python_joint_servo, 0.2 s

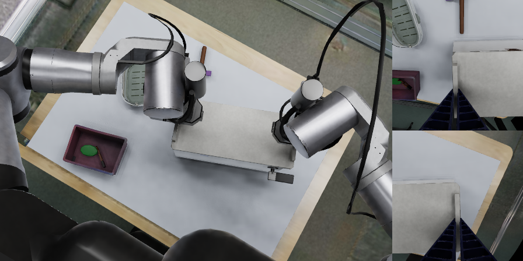R joints -70 -31 65 -82 -61 81 -46, 407 -66 192, 15 2 -99, 35 -94 3, 8. L joints -47 58 -56 -110 64 80 9, 312 189 182, 3 -3 -100, 35 -94 4, 8. Camera 149 44 1125, 17 10 -98, 50 -86 0
right.servo_j([-1.218, -0.543, 1.139, -1.428, -1.064, 1.422, -0.797])
right.gripper.move(0.008)
left.servo_j([-0.829, 1.010, -0.981, -1.916, 1.110, 1.399, 0.163])
left.gripper.move(0.008)

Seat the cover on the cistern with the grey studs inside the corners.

right.servo_j([-1.211, -0.530, 1.138, -1.402, -1.070, 1.403, -0.812])
right.gripper.move(0.000)
left.servo_j([-0.834, 1.004, -0.989, -1.907, 1.107, 1.419, 0.162])
left.gripper.move(0.000)
